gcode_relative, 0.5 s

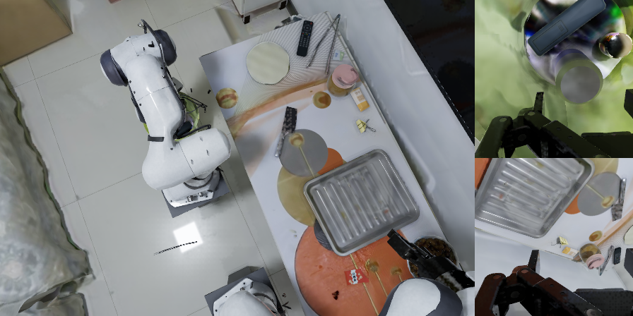R 404 -175 417, 19 44 -88, -59 77 25, 88. L -3 676 -287, 0 0 -100, -93 38 0, 82. Camera 53 30 1194, 9 19 -98, 91 -42 0

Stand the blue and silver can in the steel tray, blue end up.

T1 G91 G1 X28.4 Y59.4 Z12.1 A7.6 B1.7 C17.7 S87.8
T2 G91 G1 X0.2 Y0.1 Z-0.5 A-0.1 B0.0 C0.0 S81.9
